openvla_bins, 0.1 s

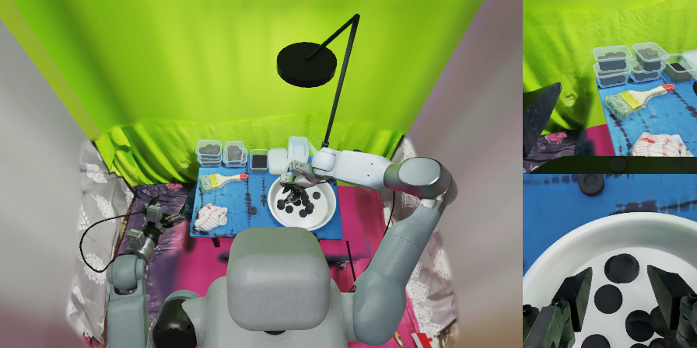R 91 98 1283, -43 46 78, 8 -84 54, 48. L -309 86 1098, 24 -65 72, 97 21 -14, 101. Camera 1216, -1 -54 -84

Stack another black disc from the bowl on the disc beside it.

130 129 130 128 128 128 121 128 128 128 128 128 128 255
